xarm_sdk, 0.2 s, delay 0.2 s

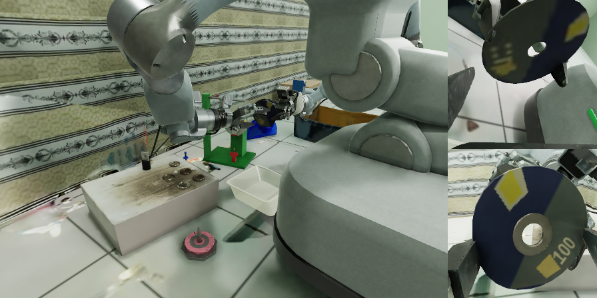R 248 -18 261, 0 100 -3, 100 0 0, 77. L 245 -7 260, -30 -95 -10, -72 15 68, 96. Camera -261 684 518, 64 -65 -40, -71 -70 0
right.set_servo_cartesian([248.0, -18.1, 260.5, -176.5, -88.4, 86.7])
right.set_gripper_position(645)
left.set_servo_cartesian([245.0, -6.7, 260.2, 98.6, -46.6, -23.6])
left.set_gripper_position(807)

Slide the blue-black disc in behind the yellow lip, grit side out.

right.set_servo_cartesian([247.8, -18.0, 261.0, -177.3, -88.5, 87.5])
right.set_gripper_position(536)
left.set_servo_cartesian([246.2, -7.4, 260.0, 99.2, -46.8, -23.8])
left.set_gripper_position(538)
